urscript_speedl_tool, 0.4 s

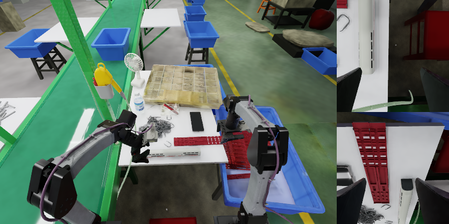R 280 715 492, 8 100 -1, 3 -1 -100, 74. L -104 678 376, 71 71 1, 5 -4 -100, 86. Camera 816, -1 73 69, 100 1 0

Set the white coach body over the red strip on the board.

speedl(in_tool([0.000, 0.000, 0.000, 0.00, 0.00, 0.00]), a=5) # right
rq_move(37) # right
speedl(in_tool([-0.008, 0.011, -0.014, 0.00, 0.00, 0.00]), a=5) # left
rq_move(0) # left
